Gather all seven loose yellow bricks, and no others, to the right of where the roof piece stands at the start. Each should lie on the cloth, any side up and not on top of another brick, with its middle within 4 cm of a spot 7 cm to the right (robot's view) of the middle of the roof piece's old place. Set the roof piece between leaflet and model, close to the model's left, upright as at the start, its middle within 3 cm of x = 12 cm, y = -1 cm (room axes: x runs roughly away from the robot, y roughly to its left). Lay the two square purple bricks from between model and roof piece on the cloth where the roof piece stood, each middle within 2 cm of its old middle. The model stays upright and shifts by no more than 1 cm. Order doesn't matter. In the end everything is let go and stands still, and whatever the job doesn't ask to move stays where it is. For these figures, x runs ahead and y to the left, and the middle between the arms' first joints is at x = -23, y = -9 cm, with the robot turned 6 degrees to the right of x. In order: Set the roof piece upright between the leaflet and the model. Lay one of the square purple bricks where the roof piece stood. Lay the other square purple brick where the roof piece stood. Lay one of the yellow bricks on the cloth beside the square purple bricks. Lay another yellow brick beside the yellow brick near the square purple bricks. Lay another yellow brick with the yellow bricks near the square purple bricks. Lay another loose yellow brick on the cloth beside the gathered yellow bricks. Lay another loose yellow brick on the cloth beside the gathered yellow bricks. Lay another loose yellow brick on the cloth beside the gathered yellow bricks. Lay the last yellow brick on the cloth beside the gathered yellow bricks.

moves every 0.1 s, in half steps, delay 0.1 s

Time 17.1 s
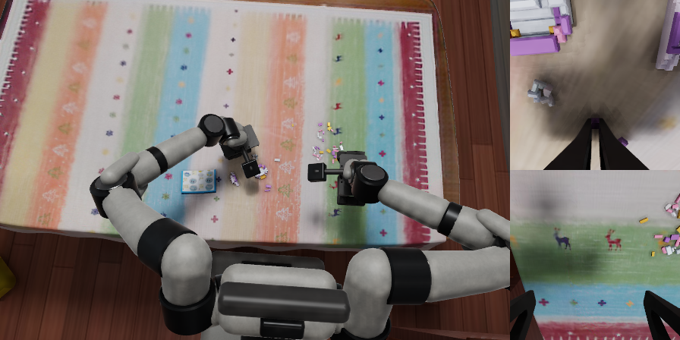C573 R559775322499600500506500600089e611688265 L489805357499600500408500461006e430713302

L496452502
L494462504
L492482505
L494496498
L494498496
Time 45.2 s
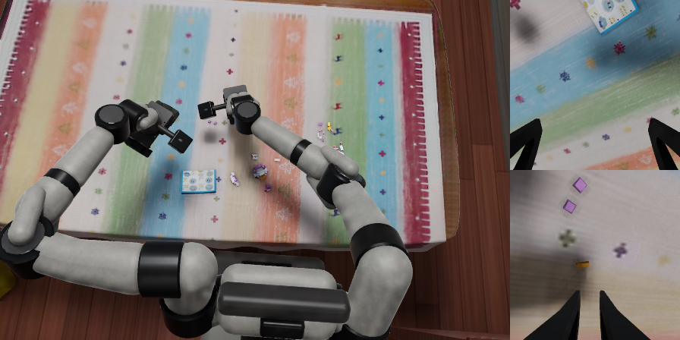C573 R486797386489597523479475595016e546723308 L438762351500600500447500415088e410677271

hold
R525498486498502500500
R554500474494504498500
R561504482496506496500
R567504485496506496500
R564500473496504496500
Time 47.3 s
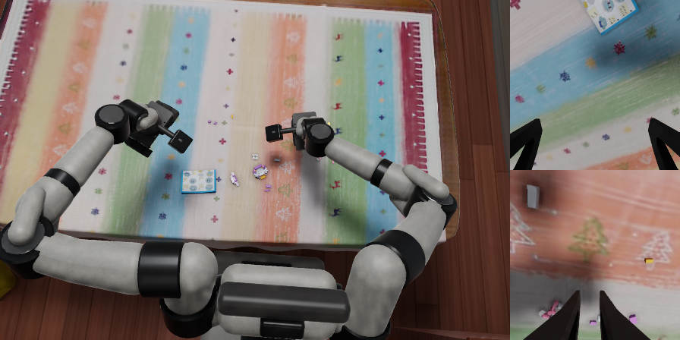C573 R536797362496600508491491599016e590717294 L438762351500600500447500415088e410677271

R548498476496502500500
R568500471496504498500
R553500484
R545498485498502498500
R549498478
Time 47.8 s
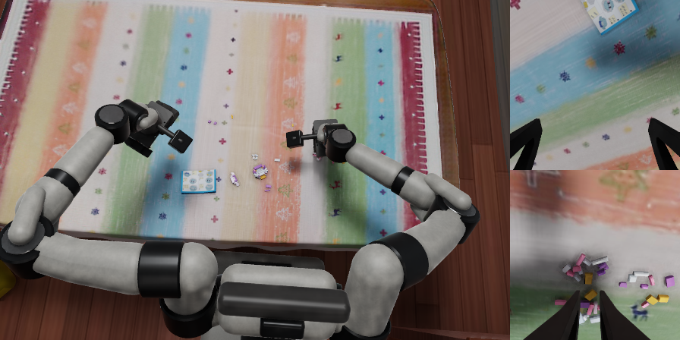C573 R548797356498600504494495600016e597712288 L438762351500600500447500415088e410677271

R564500473496502498500
R553500484
R535500487498502500500
R527500488498500502500
R531502488498502500500
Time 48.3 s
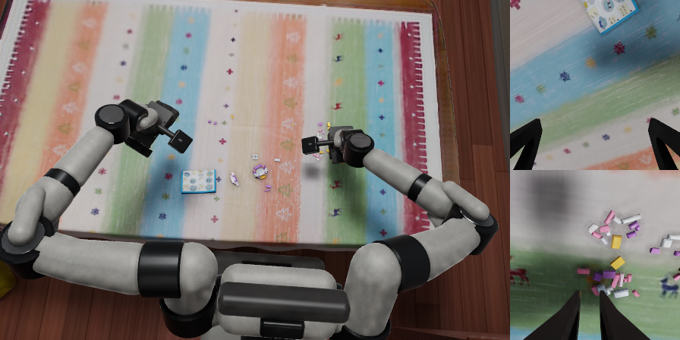C573 R559797350499600501495499600016e603708282 L438762351500600500447500415088e410677271

R529502492
R518500495
R514500497502500500500
R512500499
R504504502
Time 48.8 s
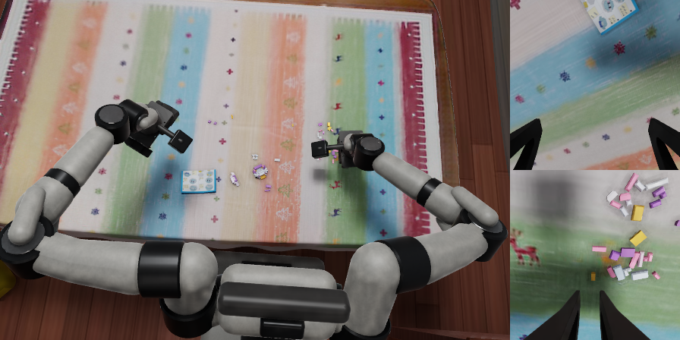C573 R566798347500600499497501600016e605707279 L438762351500600500447500415088e410677271

R498508504
R496512504
R498512504
R500512506
R501508508
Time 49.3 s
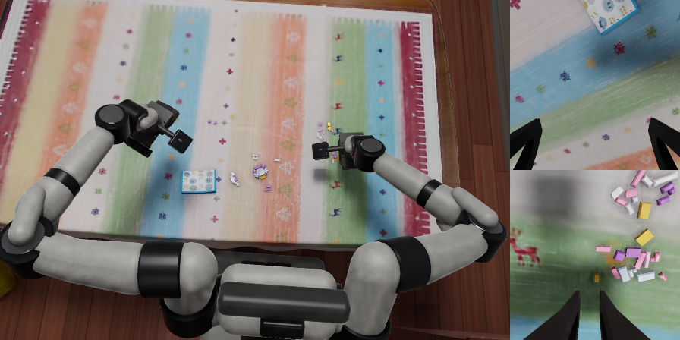C573 R566800346500600498498502600016e605707279 L438762351500600500447500415088e410677271

R499504508
R499502508
R499502508
R501502508
R501502508
R500500506
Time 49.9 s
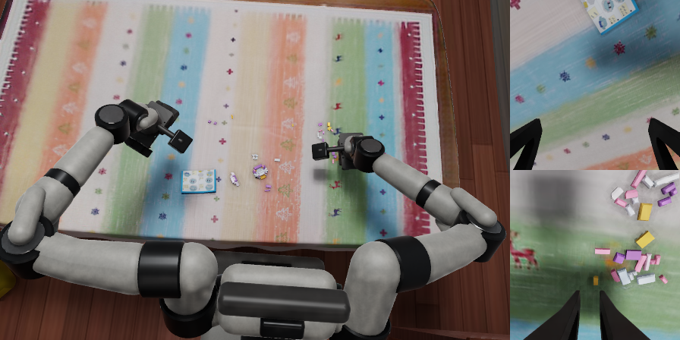C573 R566800347500600499497501600016e605708279 L438762351500600500447500415088e410677271

hold
hold
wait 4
R498512502
R498524504
R496524500
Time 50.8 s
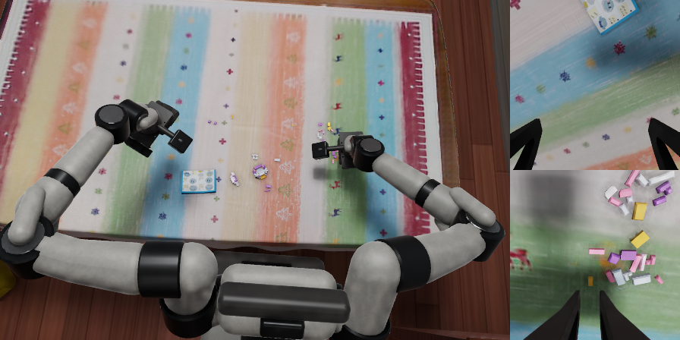C573 R566802348500600500497500600016e604708280 L438762351500600500447500415088e410677271

R496518496
R498510500
R500508500
R500506500
R498506498
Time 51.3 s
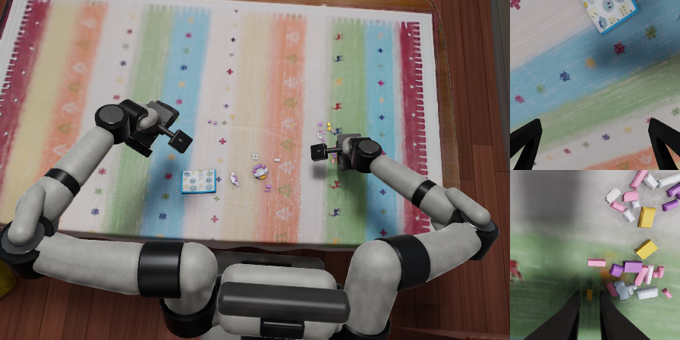C573 R566805348500600500497500600016e604711280 L438762351500600500447500415088e410677271

R498504498498500500495
R500502498498500500495
R500502498500500500495
R500502498500500500495
R500500498500500500495
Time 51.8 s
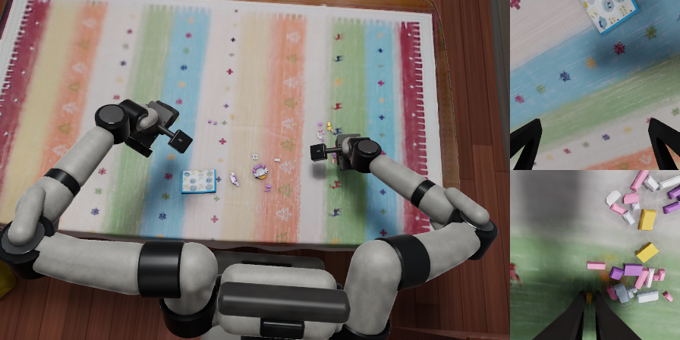C573 R566806348500600499497501600006e603711281 L438762351500600500447500415089e410677271

hold
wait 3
R502492502
R504482504
R502464504
R502448504
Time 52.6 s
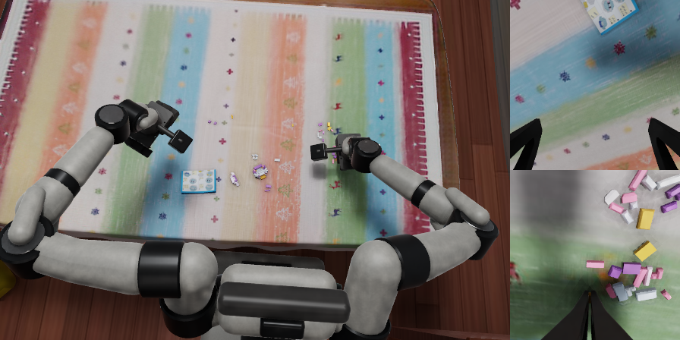C573 R566804348500600500497500600002e604711281 L438762351500600500447500415089e410677271

R500464502
R502484502
R504498496
R502498496
R502498496
R502498496
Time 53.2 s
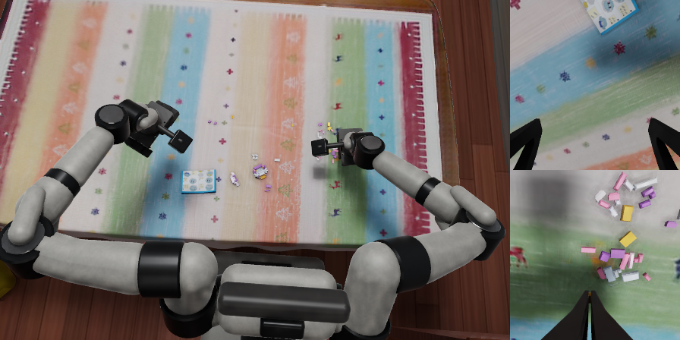C573 R565799349500600501496499600002e604707280 L438762351500600500447500415089e410677271

hold
hold
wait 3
R473496512502498502500
R446492526504496502500
R436488533506494502500
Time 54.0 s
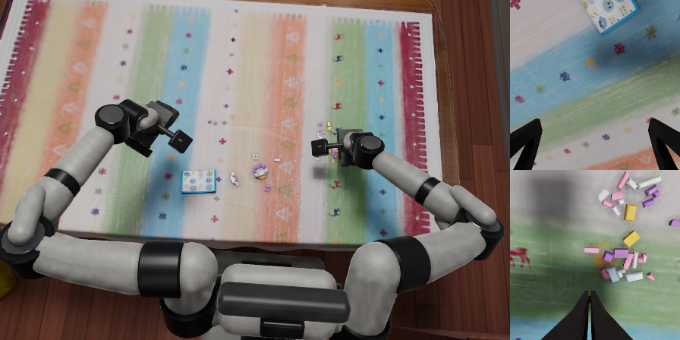C573 R564799349499600500497500600002e604708281 L438762351500600500447500415089e410677271

R436492535508494501500
R440498534506496502500
R434502535506496502500
R448502524504496500500
R450502526504496500500
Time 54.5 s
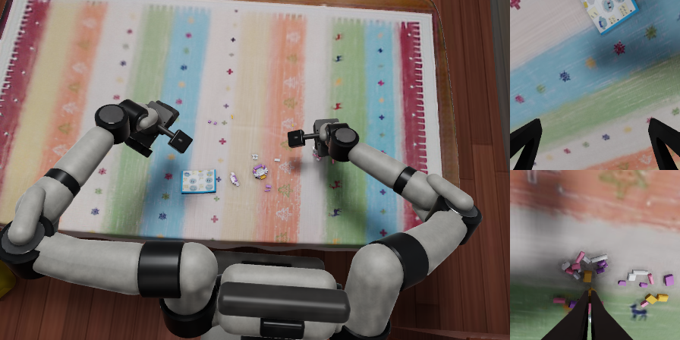C573 R547797357497600505493495600002e597713289 L438762351500600500447500415089e410677271

R444500532506496500500
R432500535506494502500
R444498524504494502500
R450500526504496500500
R446502532506496500500
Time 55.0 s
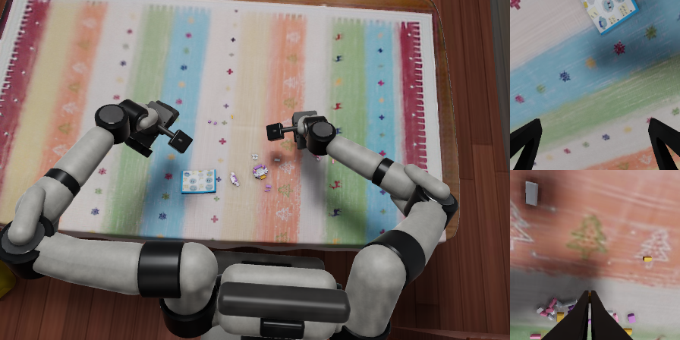C573 R534797364495600508490491599002e588717295 L438762351500600500447500415089e410677271

R430500535508496501500
R443500522506496502500
R448500524504496502500
R444504530504496500500
R430502535506494502500
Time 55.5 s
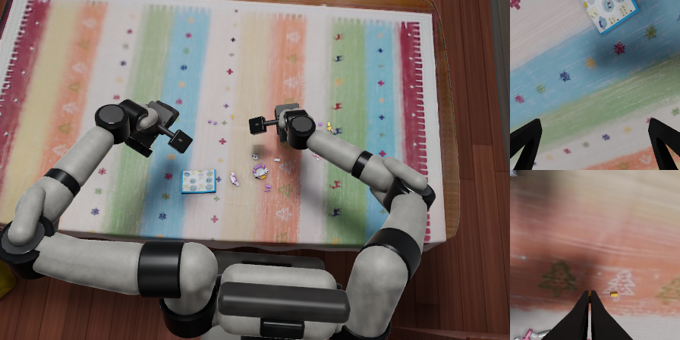C573 R522797370495599512488487598002e578720301 L438762351500600500447500415089e410677271

R439498522506494504500
R444498524506494504500
R442502530506496502500
R428502535506494502500
R435498523506492504500
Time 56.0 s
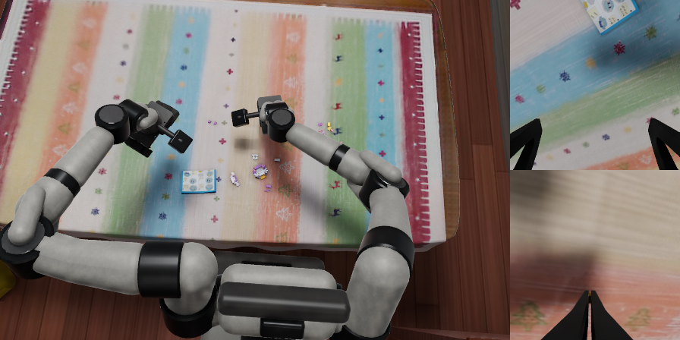C573 R509797377494599515486484598002e566722305 L438762351500600500447500415089e410677271

R440500524506494504500
R440506530506496502500
R432508531508494501500
R422512528510490503500
R430524525510490503500
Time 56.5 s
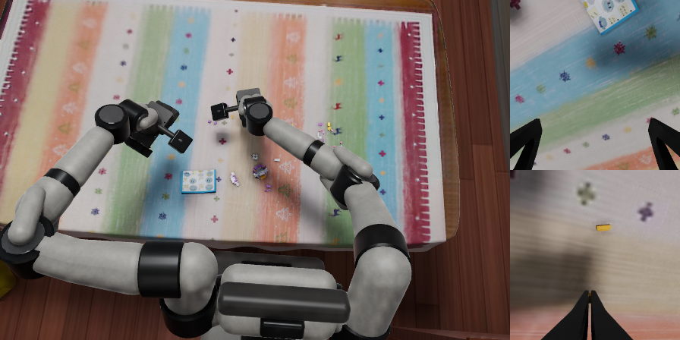C573 R494798384492598520482479596002e552723308 L438762351500600500447500415089e410677271

R459522513504494504500
R478522502
R490524503
R496522502
R492514499
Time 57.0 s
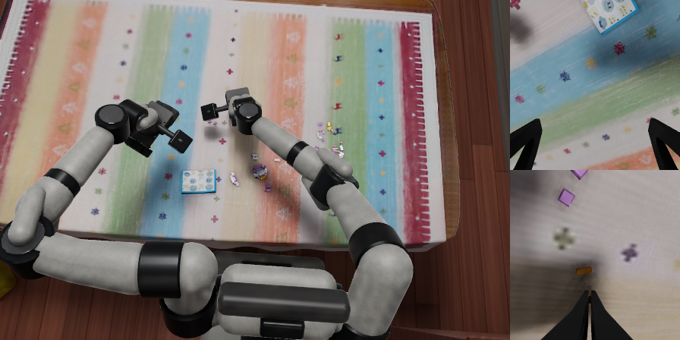C573 R488804387490597522480477595002e542724308 L438762351500600500447500415089e410677271

R492502503504498500508
R494500502504498500508
R496500502502498500506
hold
R496502500
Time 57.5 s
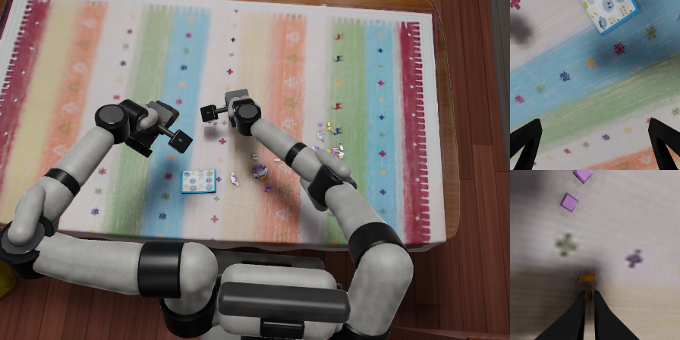C573 R487805387490597522480476595007e541725308 L438762351500600500447500415089e410677271

hold
R500492504
R505480510
R516464505
R526450496
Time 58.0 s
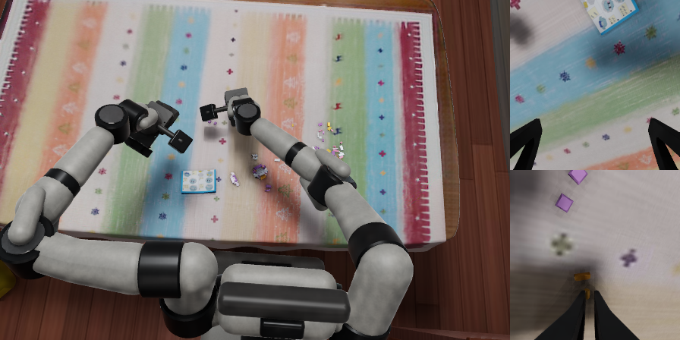C573 R487803387489597523479475595007e542724308 L438762351500600500447500415089e410677271

R528468498
R522494500
R510502497
R506502496
R506504496
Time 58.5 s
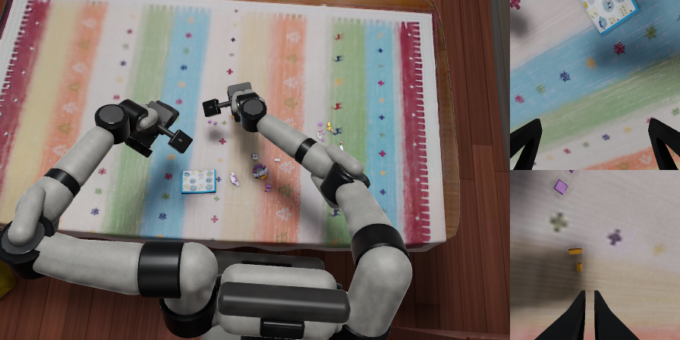C573 R489797388489596524479474594007e548723308 L438762351500600500447500415089e410677271

hold
hold
hold
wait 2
R529500492494504498511
R559500486488508495511
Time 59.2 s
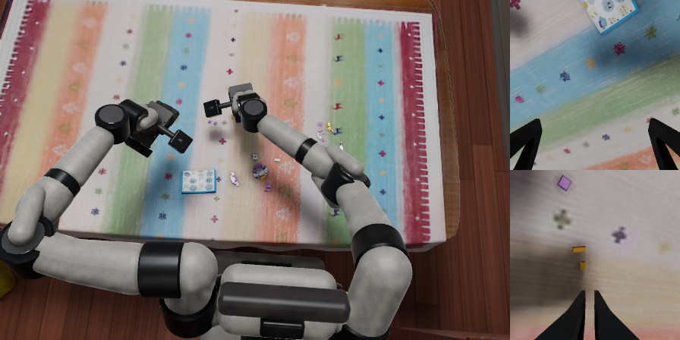C573 R490797387489597522479476595010e549723308 L438762351500600500447500415089e410677271

R560500494490508495506
R562498495492508495500
R563496487492506497500
R571494489492508497500
R585500490490510495500
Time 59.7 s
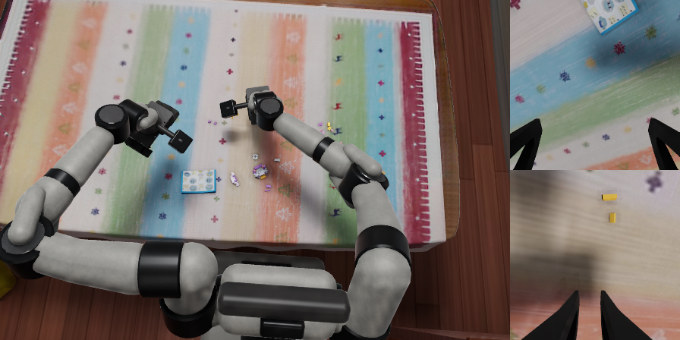C573 R504797383493599513484486598017e558721308 L438762351500600500447500415089e410677271

R583502486488508495500
R571498489490506495500
R546498495496504496500
R536498495496504498500
R533500492494504498500
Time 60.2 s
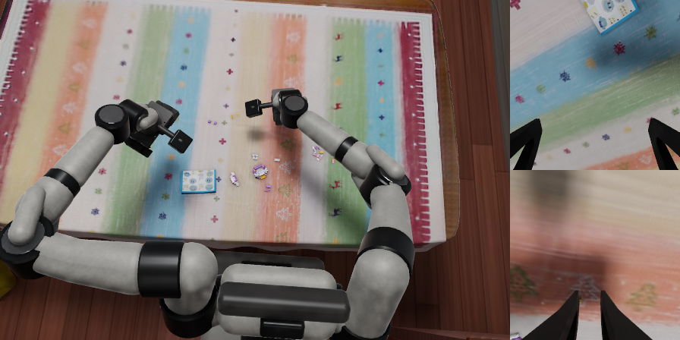C573 R521798380497600505490495599017e568719306 L438762351500600500447500415089e410677271

R536500493494504496500
R534500498496504496500
R524498498496504498500
R518500499
R514498501
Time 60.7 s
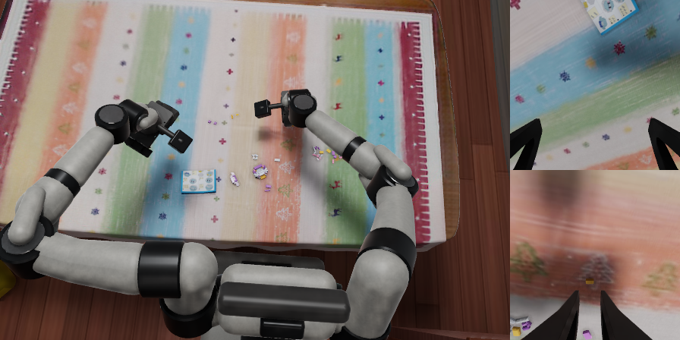C573 R528798378499600500494500600017e571718305 L438762351500600500447500415089e410677271

R508502501
R502506502
R498510504
R498512504
R500514502
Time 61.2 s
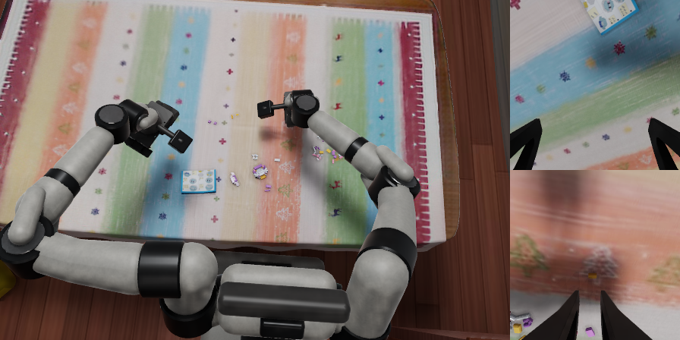C573 R530799377500600499495501600017e572718305 L438762351500600500447500415089e410677271

R498506504
R496502506
R499500508
R499500508
R499500508
R500500506
hold
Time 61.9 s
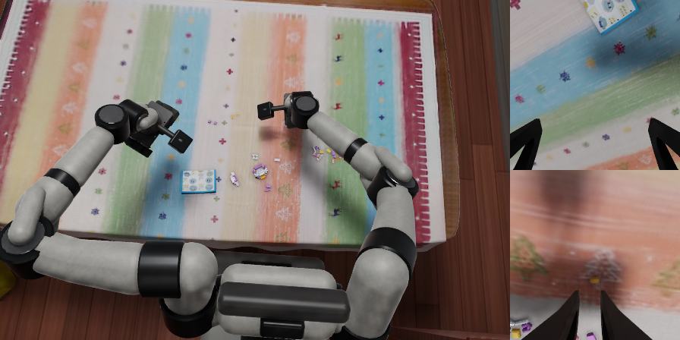C573 R530800377500600499494501600017e571719305 L438762351500600500447500415089e410677271

hold
hold
R498512504
R496524504
R496524502
R496516500
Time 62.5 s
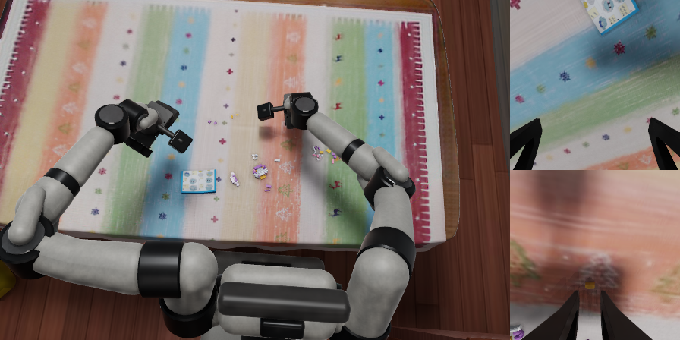C573 R529804378500600500494500600017e570720305 L438762351500600500447500415089e410677271

R498508502
R498506502
R500506500
R500504502
R500504500498500500495
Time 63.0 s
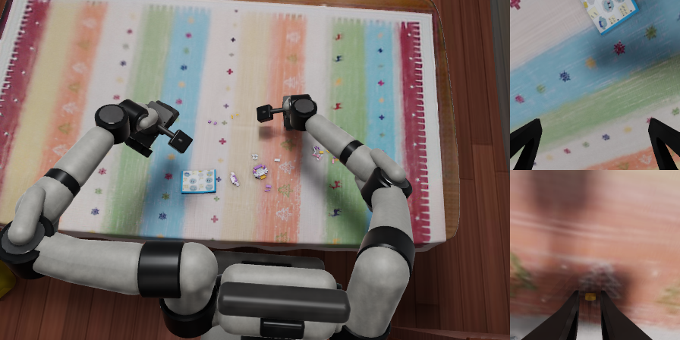C573 R529806378500600500494500600018e569721305 L438762351500600500447500415089e410677271

R500504500498500500495
R500504498498500500495
R500502498498502500495
R500502496498502500495
R502502496498502500495
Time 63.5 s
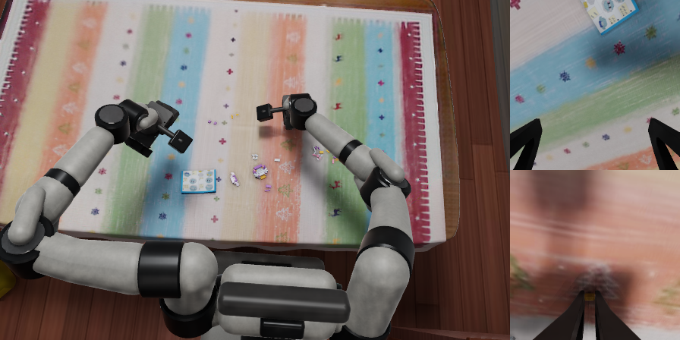C573 R529806378500600499494501600007e568721305 L438762351500600500447500415089e410677271

R500502498500500500495
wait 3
R502490502500500500507
R504480506
R503462508
R500448506
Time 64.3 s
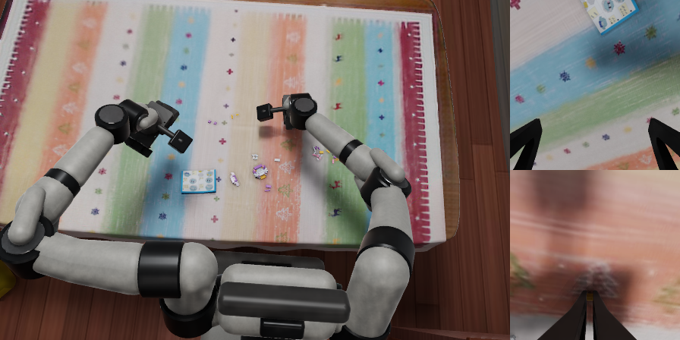C573 R529804378500600499493501600005e569721305 L438762351500600500447500415089e410677271

R500460506
R504484502
R506500496
R502500496
R500498496
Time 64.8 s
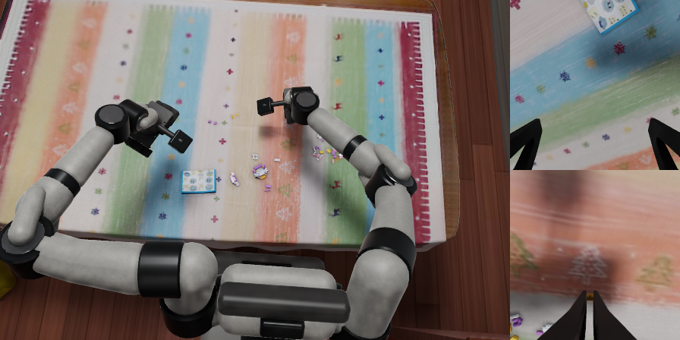C573 R529798380499600501493499600005e570718305 L438762351500600500447500415089e410677271

R500498496
hold
hold
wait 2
R470494500502498502500
R440490500504494502500
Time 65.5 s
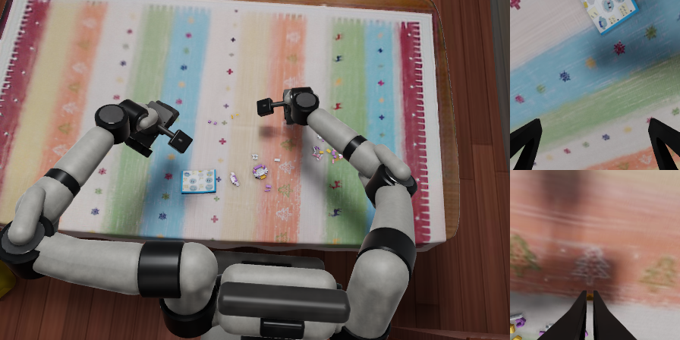C573 R529799379500600500494500600005e570718306 L438762351500600500447500415089e410677271

R434488503506492504500
R428490505508492503500
R430494507508494501500
R424498506508494501500
R444500502504496502500
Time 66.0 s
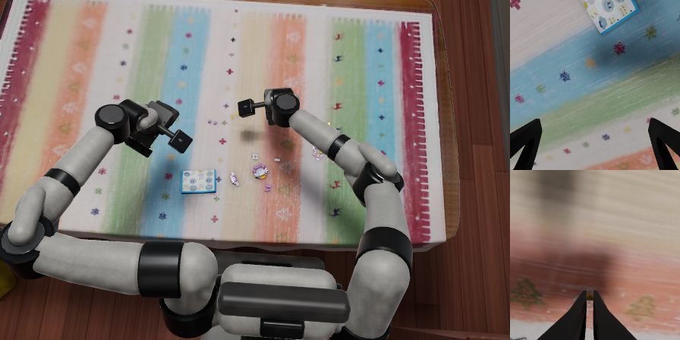C573 R514796379497600503489496599005e563719307 L438762351500600500447500415089e410677271

R450502504504496502500
R444504506506496500500
R426504503508494501500
R440498502506494504500
R444502504506496502500
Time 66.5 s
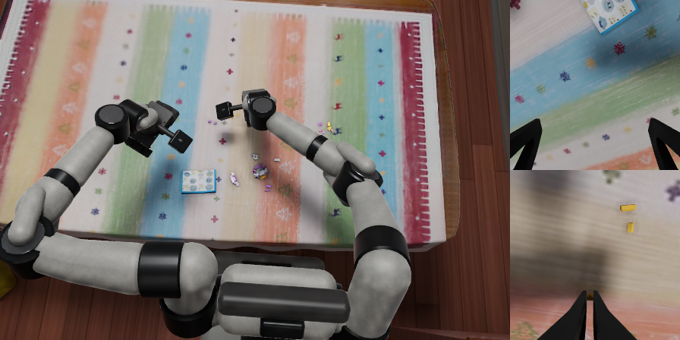C573 R498797379496600506485493599005e553720309 L438762351500600500447500415089e410677271

R444508508508496501500
R434508503506494504500
R432514501508490503500
R440524504510490503500
R464522501504494504500
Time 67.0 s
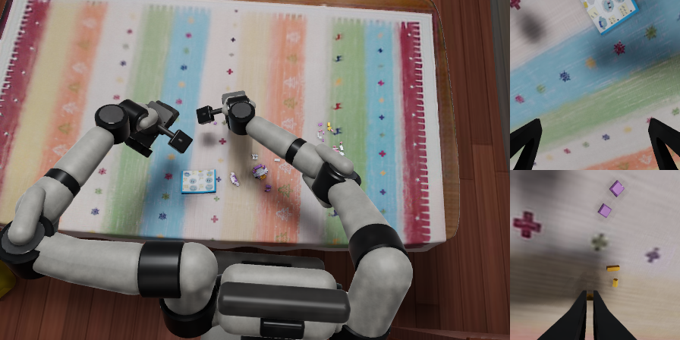C573 R485800379495599512480487597005e542721308 L438762351500600500447500415089e410677271

R482518501
R495518508
R496516504
R494512500
R494502504502500502514
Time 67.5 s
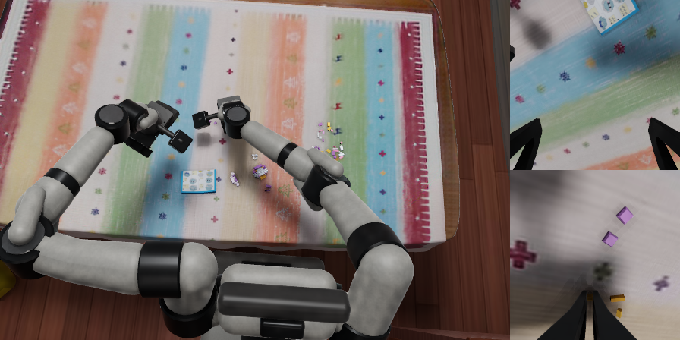C573 R483805379494599512479487597005e538723307 L438762351500600500447500415089e410677271

R496500504502500502506
R496498504
R496500502
R496500502
hold
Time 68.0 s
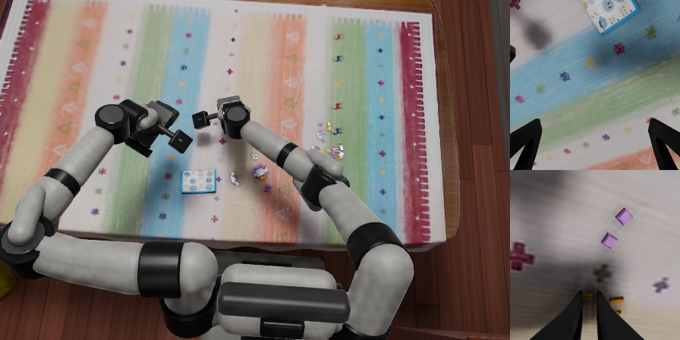C573 R483805379494599512479487597011e538723308 L438762351500600500447500415089e410677271

R496498502
R499488508
R503478512
R515462507
R526448502
R532470502
R526498500
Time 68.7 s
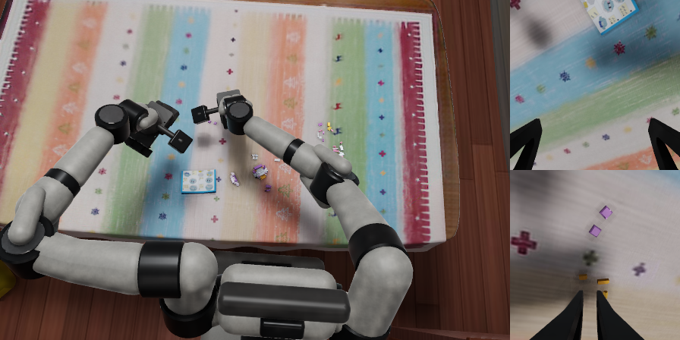C573 R483797381491599514478484596011e542722308 L438762351500600500447500415089e410677271

R512506497
R504504496
R502502496
R502502496
R502502496
hold
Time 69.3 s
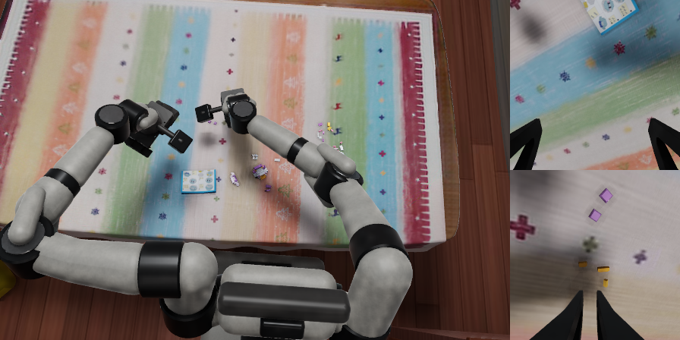C573 R485797381492599514479485597011e544721309 L438762351500600500447500415089e410677271

hold
hold
hold
R529500490498508498514
R559500480496518498514
R555502488498514498508
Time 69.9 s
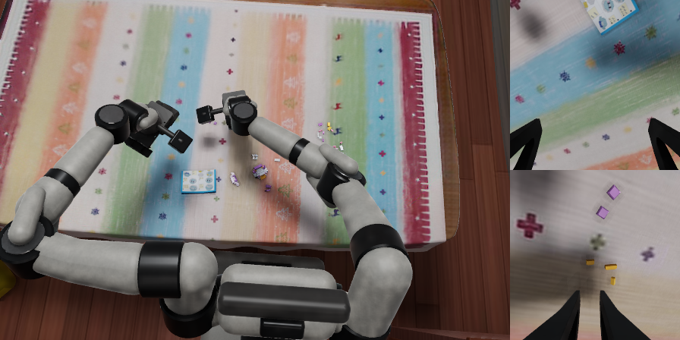C573 R488797379493599512482487597020e547722308 L438762351500600500447500415089e410677271

R562502491498514498500
R563498483496514500500
R569496481496514500500
R581500482496518496500
R581502478496518496500
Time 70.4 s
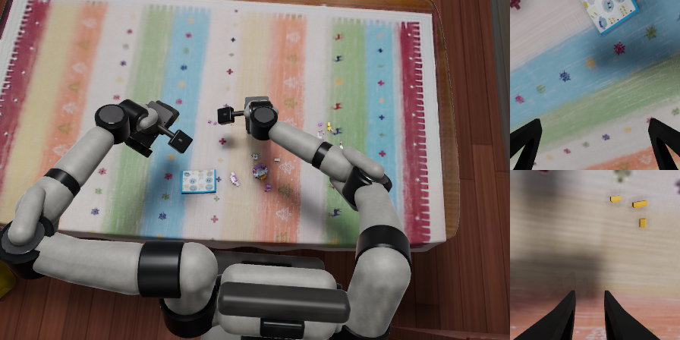C573 R503797374495599510496490599024e560722306 L438762351500600500447500415089e410677271

R573498479498514498500
R573498481498516498500
R577500480498516498500
R575500481498516498500
R575500482498518500500
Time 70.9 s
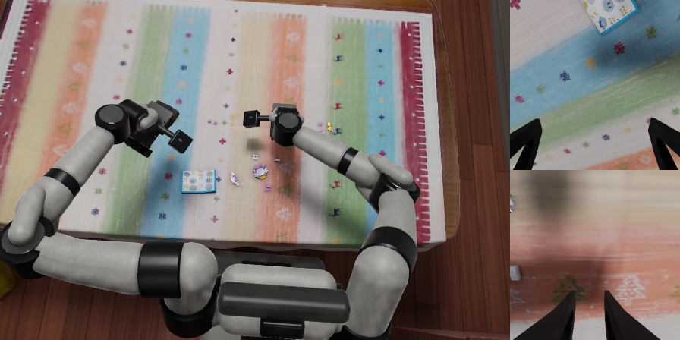C573 R521797368497600506509494599024e574722302 L438762351500600500447500415089e410677271

R575500482498518500500
R575498484498516498500
R573498483498516498500
R573498483498518500500
R569498485498516500500
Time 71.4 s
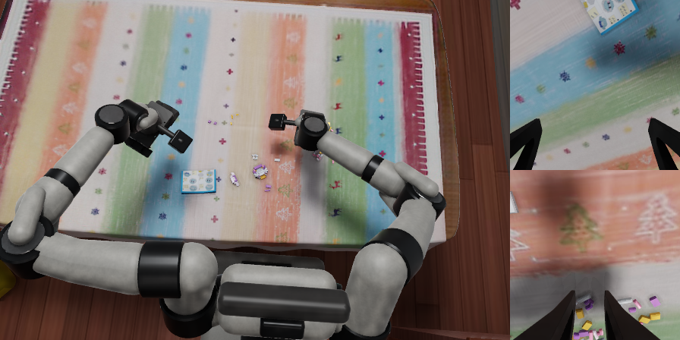C573 R538797362498600502523499597024e585720296 L438762351500600500447500415089e410677271

R548500493500510498500
R536500493500510498500
R530500494500510500500
R532498496502510500500
R534500498502510500500
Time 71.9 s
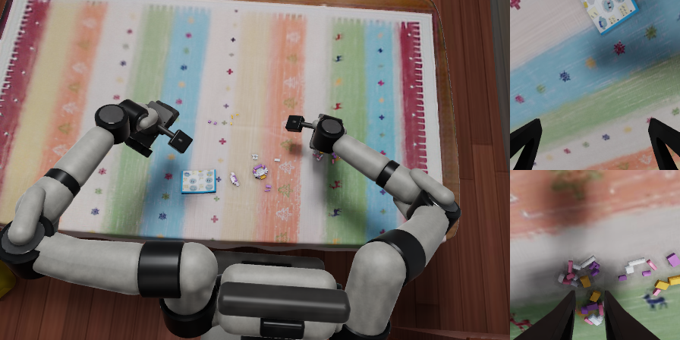C573 R549798358499600499532501595024e591719292 L438762351500600500447500415089e410677271

R524500498500508500500
R518500499
R512498501
R508502503
R502504506
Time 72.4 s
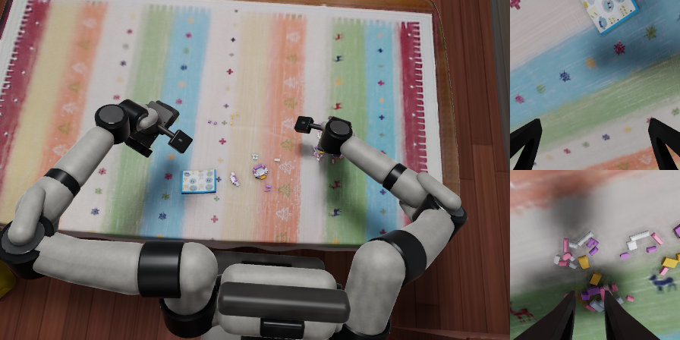C573 R554798356500600498537502593024e594719290 L438762351500600500447500415089e410677271

R500508506
R501510508
R501508510
R501504510
R499500510
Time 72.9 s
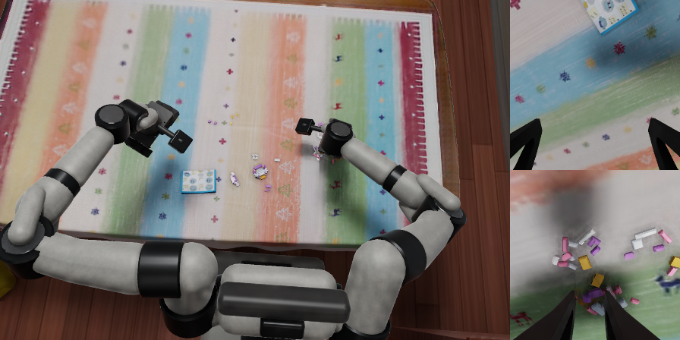C573 R555801355500600497538502593024e594720290 L438762351500600500447500415089e410677271

R499498512
R499498512
R499498512
R501498512
R501498508
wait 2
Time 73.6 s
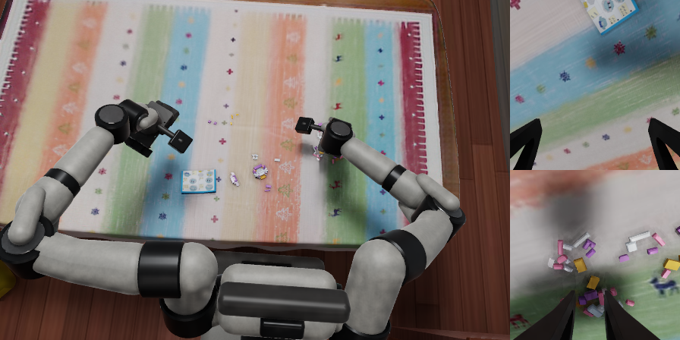C573 R555800357500600499537501593024e593721290 L438762351500600500447500415089e410677271

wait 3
R500512502500502500495
R500524504500502500495
R500522498
R498514496
R498506500
R498504502
